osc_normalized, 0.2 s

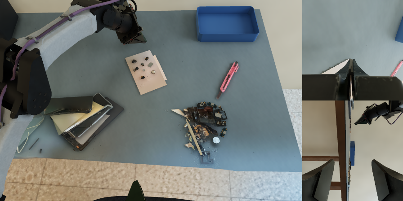R 69 73 15, 93 36 0, -1 2 100, 68. L 536 59 44, 47 -43 -77, 13 -83 55, 0. Camera -17 21 674, 46 2 -89, 0 -100 -2

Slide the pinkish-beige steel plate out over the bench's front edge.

[0.003, 0.000, 0.000, 0.000, 0.000, 0.000, -0.56, 0.004, -0.006, -0.042, 0.000, 0.000, 0.000, 1.00]
